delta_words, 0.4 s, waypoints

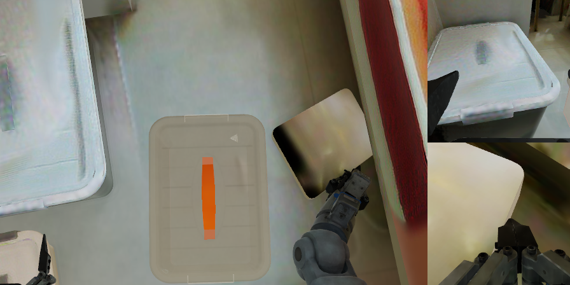R 332 1241 184, 44 62 65, 86 -7 -51, 0. L -318 872 23, -3 26 96, 100 2 2, 101. Camera 1258, 0 98 19, 100 0 0

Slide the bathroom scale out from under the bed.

R left 17 up 3 away 30 tipaway 4 ccw 1 tipleft 2
